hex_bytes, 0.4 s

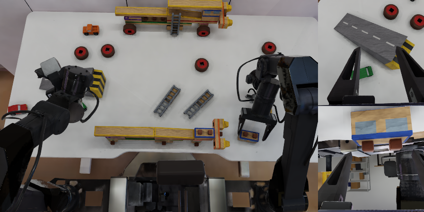R 313 899 203, -13 73 -67, 97 -3 -23, 79. L -270 752 331, -33 65 69, 88 -5 47, 47. Camera 954, 0 95 32, 100 0 0

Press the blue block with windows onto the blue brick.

72D80E70A817994B2C5DD80080080080080080082F
